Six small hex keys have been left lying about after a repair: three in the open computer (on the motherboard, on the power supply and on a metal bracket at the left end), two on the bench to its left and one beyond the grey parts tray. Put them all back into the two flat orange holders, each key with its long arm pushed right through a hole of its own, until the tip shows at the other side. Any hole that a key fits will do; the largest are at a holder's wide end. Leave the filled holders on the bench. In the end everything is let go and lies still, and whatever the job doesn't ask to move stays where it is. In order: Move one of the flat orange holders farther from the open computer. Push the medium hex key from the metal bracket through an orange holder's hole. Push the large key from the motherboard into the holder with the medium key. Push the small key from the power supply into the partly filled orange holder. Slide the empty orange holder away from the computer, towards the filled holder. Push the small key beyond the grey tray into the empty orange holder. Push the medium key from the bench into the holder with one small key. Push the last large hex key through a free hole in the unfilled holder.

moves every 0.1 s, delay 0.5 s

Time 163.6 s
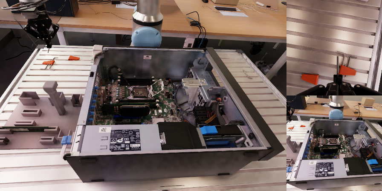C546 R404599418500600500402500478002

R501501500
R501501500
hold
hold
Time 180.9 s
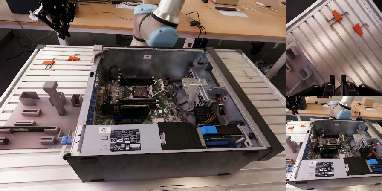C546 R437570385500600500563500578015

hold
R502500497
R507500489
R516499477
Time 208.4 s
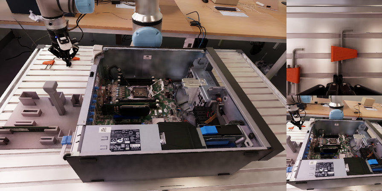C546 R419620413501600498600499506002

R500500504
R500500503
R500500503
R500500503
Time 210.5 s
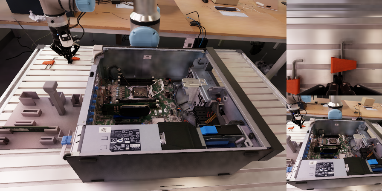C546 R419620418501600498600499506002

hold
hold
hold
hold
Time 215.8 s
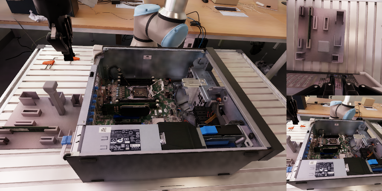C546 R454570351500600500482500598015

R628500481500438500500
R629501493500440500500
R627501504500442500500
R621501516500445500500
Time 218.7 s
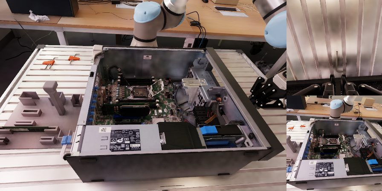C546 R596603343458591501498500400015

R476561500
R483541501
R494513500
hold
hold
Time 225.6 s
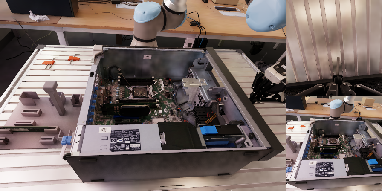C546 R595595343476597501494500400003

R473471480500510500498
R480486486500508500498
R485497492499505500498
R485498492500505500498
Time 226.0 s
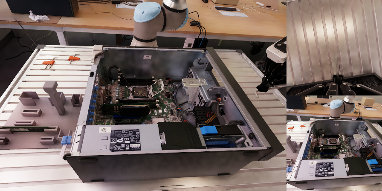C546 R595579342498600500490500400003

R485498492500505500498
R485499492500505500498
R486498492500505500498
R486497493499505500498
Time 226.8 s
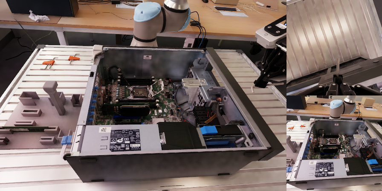C546 R582569334500600500474500404003

R490500495500503500498
R491500496500503500498
R492500496
R492500497500502500498
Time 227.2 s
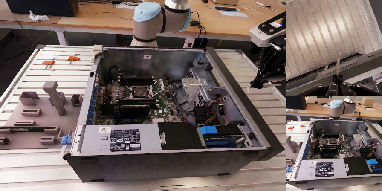C546 R578568332500600500470500405003

R493499497500502500498
R494499497
R495499498500502500498
R495500498
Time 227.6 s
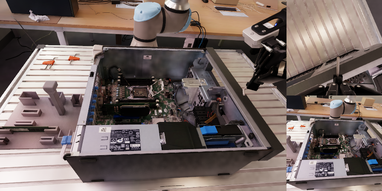C546 R575569331500600500466500406003

R495500498500502500498
R496500498
R496500499
R497500499499501500498
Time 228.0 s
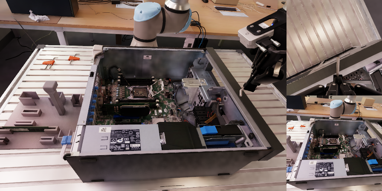C546 R572568329500600500464500407003

R497499499
R497499498
R497499499500501500498
R497500499
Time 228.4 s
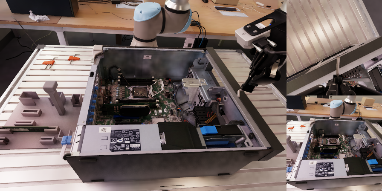C546 R571569329500600501462500408003

R497500499
R497500499500501500498
R497500499
R497499499
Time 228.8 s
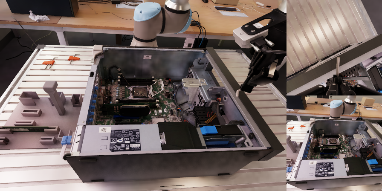C546 R569568328500600500461500408003

R497499499500501500498
R498499499
hold
hold
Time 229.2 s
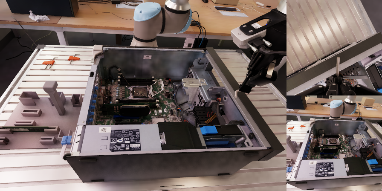C546 R569569328500600500460500408003

hold
hold
R495499498500501500498
R481500495500503500498
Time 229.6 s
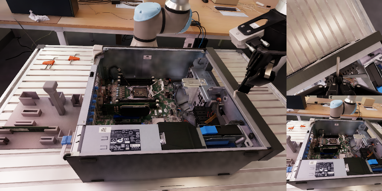C546 R568569328500600500459500409003

R461499491500507501498
R439500488500510501498
R421500488500514502498
R404500492501516502498
R391500499501519502498
R381500509502521502498
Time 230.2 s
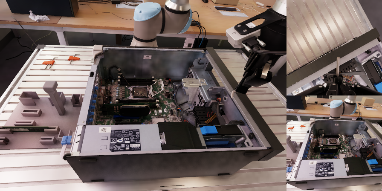C546 R564568327500600500457500410003

R375501521502523502498
R375500533502523502498
R377501546502524502498
R383502558503525502498
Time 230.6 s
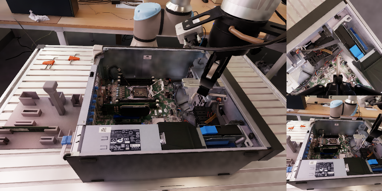C546 R535568323498600501442499419003

R392503568503525502498
R403503576503524501498
R417503580503523501498
R430503582503522500498
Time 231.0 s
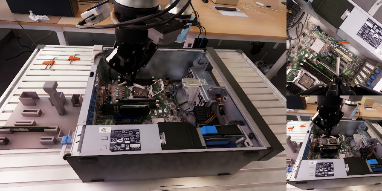C546 R491568331496600504422499438003

R444504579503520500498
R456504574502518500498
R468504565502516500498
R477503554501513500498
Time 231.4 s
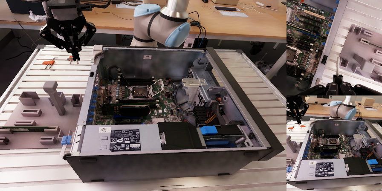C546 R453568356496600508406499465003

R485503540501510499498
R492502525501506499498
R498502511
R500501503
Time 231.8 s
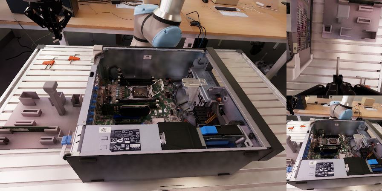C546 R433569383498599512401499489003

hold
hold
hold
R497504503
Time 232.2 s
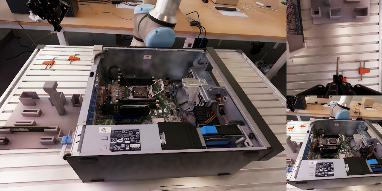C546 R427570397500599514400500501003

R490515510502499501498
R479530522505498502498
R472545534508498502498
R468555544509498502498
R471562553510498501498
R477563559511498501498
R486561562512498500498
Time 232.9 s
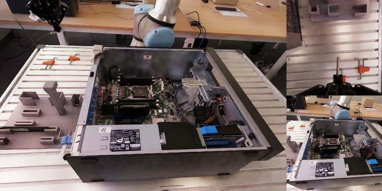C546 R425573399499599515400499500003

R495556561512498500498
R503548556511498499498
R508538548510499498498
R509528537508499498498
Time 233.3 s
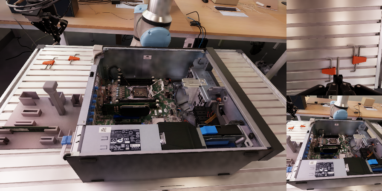C546 R415592415496596526400497497003

R507517523505500498498
R504508511
R501502503
hold
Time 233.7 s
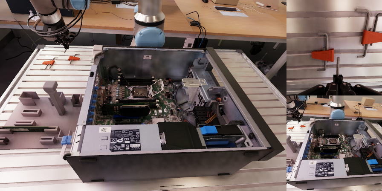C546 R413611436496592540400498495003

hold
hold
R500502500
R500502499
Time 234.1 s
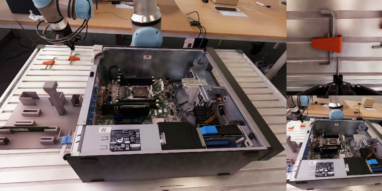C546 R415617444498589545400500494003

R500503499
R500503499
R500503499
R500503499
R500502499
R500503499
R500503499500499500498
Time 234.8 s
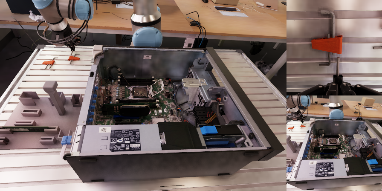C546 R415618444498589545400500494003

R500503499
R500503499
R500502498
R500502499
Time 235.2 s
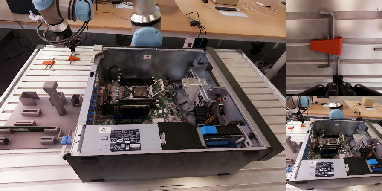C546 R415619444498589545400500494003

hold
hold
hold
hold
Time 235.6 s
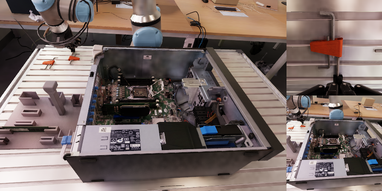C546 R415620444497589545400500494003

R501498498
R501497497
R501497497
R498498498
R498498499
R498499499
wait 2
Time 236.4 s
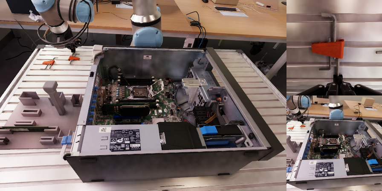C546 R416620443498589545400501494003

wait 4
R500500499
R500500498
R500500497
R501500497
R501500497
R501500498
hold
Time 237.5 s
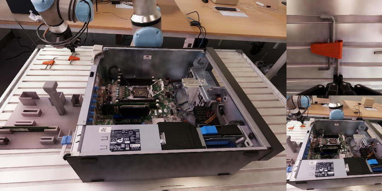C546 R415619443497589545400500494003

hold
hold
hold
R500500497
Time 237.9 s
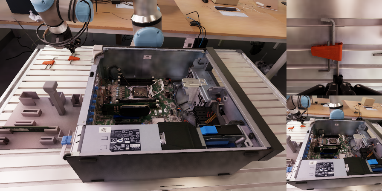C546 R415619442497589545400500494003

R501500494
R500500492
R501501493
R500500494
R501501495
R500500496
R500501496
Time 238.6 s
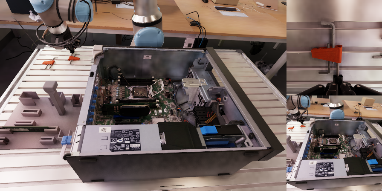C546 R415619440497589545400500494003

R501501496
R501501496
R501500497
R500500497
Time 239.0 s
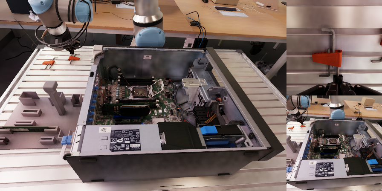C546 R415619438497589545400500494003

R500500497
R500500497
R501501497
R501501497
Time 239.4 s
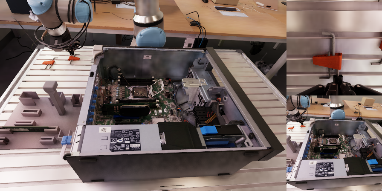C546 R415619437497589545400500494003

R500501497
R500500497
R500500497
R501500497
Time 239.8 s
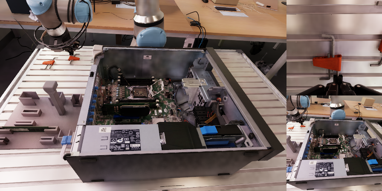C546 R416619436497589545400500494003

R500500497
R500501498
hold
hold
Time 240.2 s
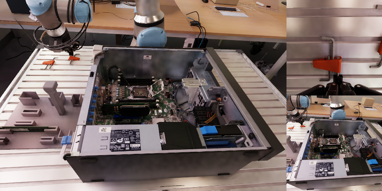C546 R416619435497589545400500494003

hold
hold
R500500500500500500514
R500500500500500500508
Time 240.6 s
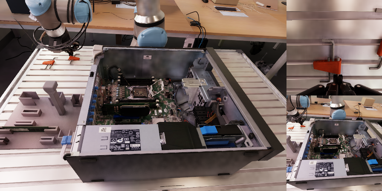C546 R416619434497589545400500494003

R500500500500500500508
hold
hold
hold
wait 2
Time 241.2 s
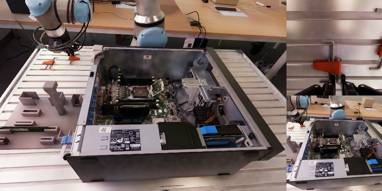C546 R416619434497589545400500494012

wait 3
R500493500
R500486500
R500466506500500500504
R499453512
R498442518
R498443518
R499463512
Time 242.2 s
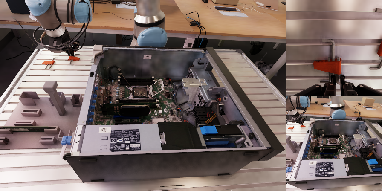C546 R416618434498589545400501494011

R499484505
hold
hold
hold
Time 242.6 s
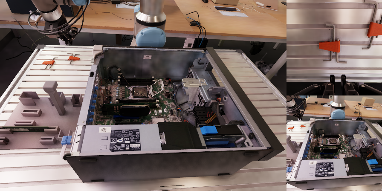C546 R415602438498589545400501494015

hold
hold
hold
hold
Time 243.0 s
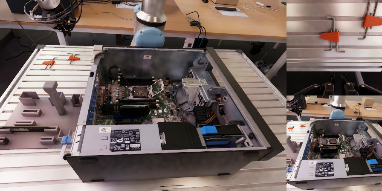C546 R415596440498589545400500494015

hold
hold
hold
hold
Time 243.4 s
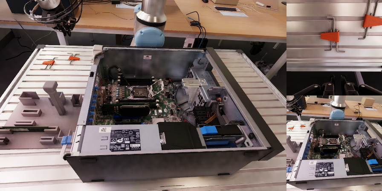C546 R415596440498589545400500494015

hold
hold
hold
hold
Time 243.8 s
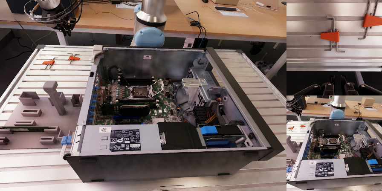C546 R415596440498589545400500494015

done
